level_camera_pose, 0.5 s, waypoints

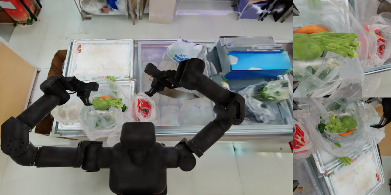R 18 781 361, -58 79 20, 34 1 94, 105. L -322 902 329, 35 94 -5, -11 -1 -99, 100. Camera 1267, 1 94 34, 100 -1 0
R504695340442579520534501594105 L419726332535594495489499401100

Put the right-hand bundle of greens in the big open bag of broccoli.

R504695340442579520534500594107 L414719333531595496490499401107
